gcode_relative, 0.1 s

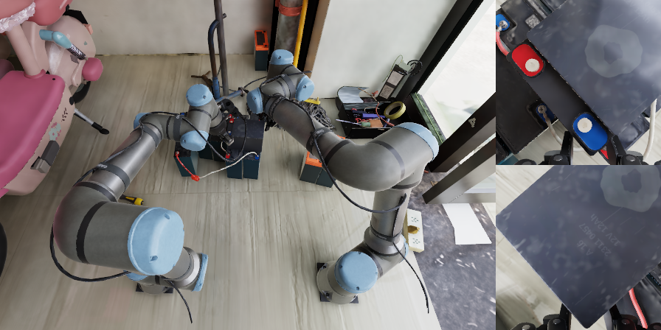R 572 -44 227, -14 16 -98, 72 69 0, 33. L 482 110 231, 21 -22 -95, -72 -70 0, 33. Camera -184 -2 1075, 55 2 -84, 5 -100 1

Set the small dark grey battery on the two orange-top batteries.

T1 G91 G1 X0.2 Y0.4 Z-0.4 A0.0 B0.0 C0.0 S32.8
T2 G91 G1 X0.0 Y0.0 Z0.0 A0.0 B0.0 C0.0 S33.2
